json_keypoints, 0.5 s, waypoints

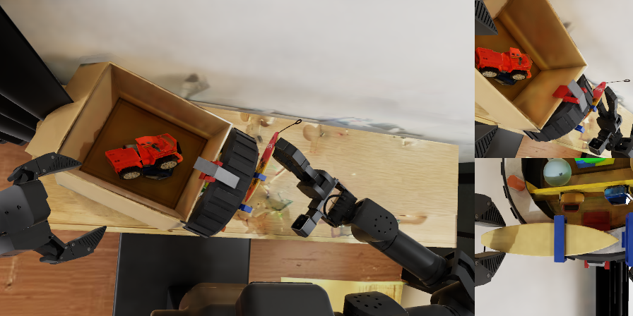R 391 -75 276, 58 81 10, -4 -10 99, 34. L 249 302 394, 28 -57 -77, -90 -44 0, 108. Camera 277 230 1019, 9 -27 -96, 8 -96 28
{"right": {"points": [321.0, -172.1, 263.8, 391.6, -72.5, 248.8, 389.6, -77.7, 302.7]}, "left": {"points": [215.6, 370.5, 486.0, 191.6, 273.5, 393.9, 306.4, 329.7, 393.4]}}

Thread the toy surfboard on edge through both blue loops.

{"right": {"points": [314.5, -169.8, 261.4, 384.5, -71.9, 263.3, 383.8, -73.8, 283.2]}, "left": {"points": [215.7, 370.8, 486.0, 191.8, 273.7, 394.0, 306.4, 329.8, 393.5]}}
